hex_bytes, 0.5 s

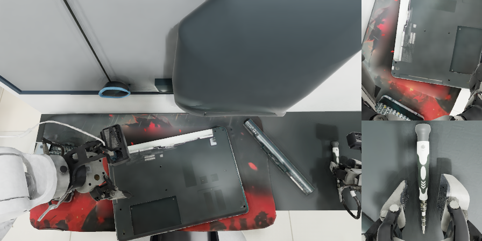R 468 741 112, 5 87 50, 99 0 -10, 40. L -137 565 85, 57 79 24, 36 2 -93, 120. Camera 760, -1 94 33, 100 1 0

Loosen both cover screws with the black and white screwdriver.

7F17FE820800800800AB781678A77D7F27DD7CD000
